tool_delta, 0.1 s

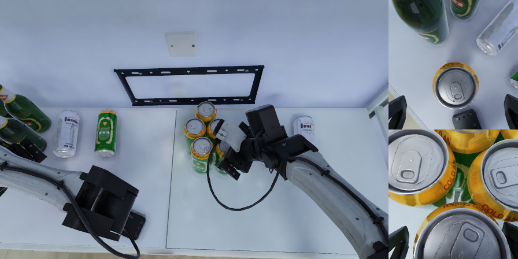R 62 656 274, -53 79 31, 47 -3 88, 98. L -470 583 201, -30 91 26, 66 0 75, 98. Camera 787, -4 88 47, 100 5 0

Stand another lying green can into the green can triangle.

R486495504502494503501 L500500500500500500501
